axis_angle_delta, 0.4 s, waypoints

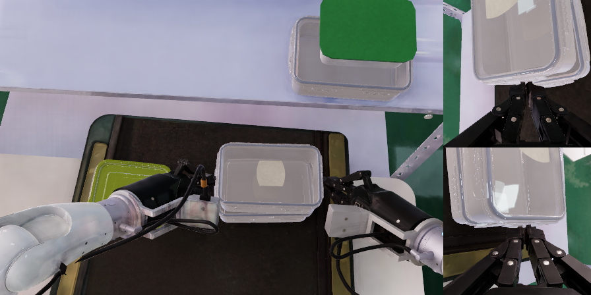R 547 -143 174, 56 51 -66, 77 0 64, 0. L 533 64 163, 52 -51 -68, -80 0 -61, 0. Camera 228 20 1060, 38 4 -92, 10 -100 0

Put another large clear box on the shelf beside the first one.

right position: -0.5 1.1 2.9; rotation: -0.77 -0.01 0.64 1.0
left position: 0.5 -0.6 3.5; rotation: -0.91 -0.19 -0.36 3.6
